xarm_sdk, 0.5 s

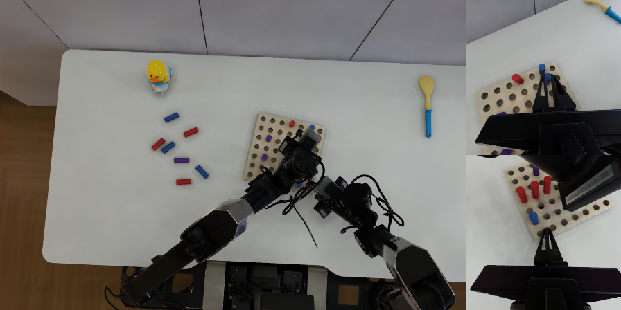R 294 -99 27, 47 63 -62, 81 -59 2, 0. L 417 -83 45, 72 -42 -55, -51 -86 0, 12. Camera 177 103 1302, 14 1 -99, 7 -100 0
right.set_servo_cartesian([294.1, -98.6, 26.8, 178.4, -51.5, 55.2])
right.set_gripper_position(0)
left.set_servo_cartesian([416.6, -83.5, 45.4, -179.9, -56.4, -30.5])
left.set_gripper_position(106)

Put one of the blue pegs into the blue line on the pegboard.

right.set_servo_cartesian([291.5, -100.7, 19.8, 179.5, -50.2, 54.3])
left.set_servo_cartesian([415.0, -81.4, 44.3, -179.5, -57.3, -30.7])
left.set_gripper_position(0)
